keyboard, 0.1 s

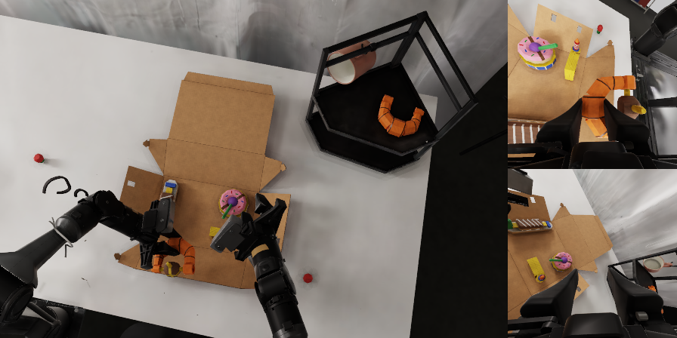R -2 1046 215, -17 59 79, 53 -62 58, 52. L -188 1174 153, 62 74 -26, -4 -30 -95, 36. Camera 1272, 0 96 28, 100 0 0

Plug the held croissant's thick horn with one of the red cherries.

R> d10 f4 w4 k2 e3 j2 L> x36
